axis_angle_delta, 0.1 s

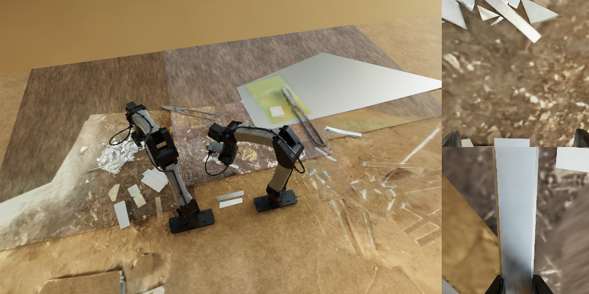R 208 -16 100, 6 5 -100, 82 -57 2, 16. L 414 346 113, 15 5 -99, 41 -91 1, 63. Camera -450 184 1130, 58 -15 -80, -24 -97 0

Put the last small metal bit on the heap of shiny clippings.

right position: -2.6 -0.1 -1.1; rotation: -0.16 0.27 0.95 7.9; gripper: 1.1
left position: -1.2 -3.3 1.2; rotation: 0.10 -0.02 0.99 3.7; gripper: 6.4
